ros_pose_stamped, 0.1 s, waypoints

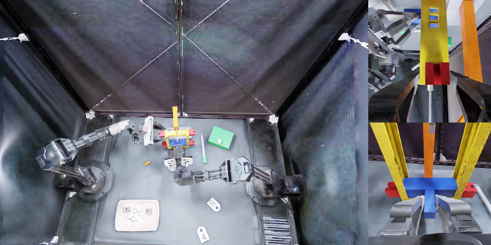R 183 12 68, 91 7 -41, 9 -100 2, 18. L 217 77 198, 7 -77 -64, 100 8 0, 42. Camera -241 -32 1236, 45 1 -89, 2 -100 0
right_pose: {position: {x: 0.1830, y: 0.0119, z: 0.0677}, orientation: {x: -0.838, y: -0.044, z: -0.544, w: 0.014}}
right_gripper: {position: 0.0178}
left_pose: {position: {x: 0.2169, y: 0.0767, z: 0.1982}, orientation: {x: 0.613, y: 0.666, z: -0.286, w: 0.314}}
left_gripper: {position: 0.0416}

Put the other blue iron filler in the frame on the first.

right_pose: {position: {x: 0.1830, y: 0.0097, z: 0.0676}, orientation: {x: -0.839, y: -0.035, z: -0.543, w: 0.019}}
right_gripper: {position: 0.0344}
left_pose: {position: {x: 0.2172, y: 0.0762, z: 0.1984}, orientation: {x: 0.608, y: 0.670, z: -0.287, w: 0.314}}
left_gripper: {position: 0.0005}
